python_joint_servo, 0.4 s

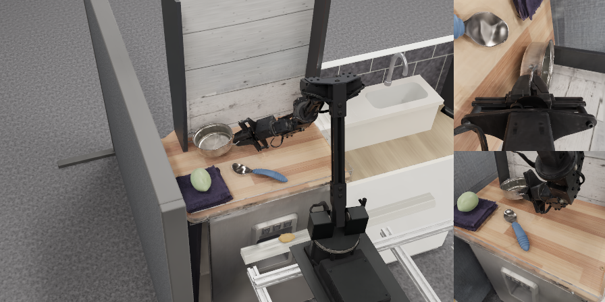R joints -9 25 31 88 56 -51, 354 71 43, 43 74 -52, 25 45 86, 5. Camera -561 416 978, 67 -23 -71, -33 -95 0
arm.servo_j([-0.163, 0.440, 0.548, 1.532, 0.982, -0.891])
arm.gripper.move(0.005)

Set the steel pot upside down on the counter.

arm.servo_j([-0.228, 0.314, 0.609, 1.493, 1.072, -0.769])
arm.gripper.move(0.000)
